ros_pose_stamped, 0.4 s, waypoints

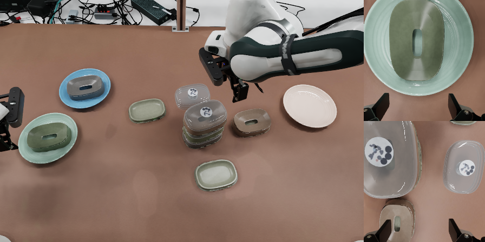R 506 -159 147, 1 -4 -100, 93 36 0, 88. L 363 541 70, 0 0 -100, -97 -24 0, 88. Camera 0 0 802, 51 0 -86, 1 -100 1
right_pose: {position: {x: 0.5064, y: -0.1586, z: 0.1467}, orientation: {x: 0.565, y: 0.825, z: -0.014, w: 0.016}}
right_gripper: {position: 0.0879}
left_pose: {position: {x: 0.3631, y: 0.5405, z: 0.0701}, orientation: {x: 0.788, y: -0.615, z: 0.001, w: 0.002}}
left_gripper: {position: 0.0884}

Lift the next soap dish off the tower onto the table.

right_pose: {position: {x: 0.4628, y: -0.1583, z: 0.1703}, orientation: {x: 0.539, y: 0.842, z: 0.001, w: -0.001}}
right_gripper: {position: 0.0884}
left_pose: {position: {x: 0.3658, y: 0.5408, z: 0.0717}, orientation: {x: 0.789, y: -0.615, z: 0.002, w: 0.001}}
